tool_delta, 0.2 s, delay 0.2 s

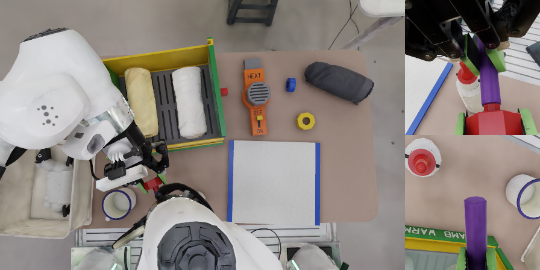R -87 546 -133, -23 97 -11, -87 -26 -41, 17. L -116 554 -79, 33 62 -71, -91 -1 -42, 43. Camera 845, -1 100 6, 100 1 0

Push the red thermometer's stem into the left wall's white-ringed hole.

R504500500500500500483 L495499492500500500460
